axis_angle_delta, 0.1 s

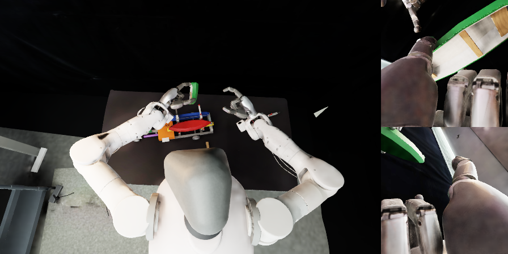R 485 -96 356, 0 99 16, -100 0 -3, 73, tips -52 -57 196, -51 -145 200, -20 -80 98, 0 -81 92, 18 -88 81. L 541 54 305, 16 -96 -23, 99 16 2, 54, tips -47 67 193, -47 136 199, -16 79 100, 3 80 94, 21 85 83. Camera 67 45 1156, 34 1 -94, 4 -100 0

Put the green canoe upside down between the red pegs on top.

right position: 0.1 -0.1 0.1; rotation: -0.03 0.41 -0.91 0.1; gripper: 7.2
left position: -2.1 -4.3 3.1; rotation: -0.83 -0.09 -0.55 8.1; gripper: 4.1; thumb: 0.0 0.0 0.0; middle: 0.0 0.0 0.0
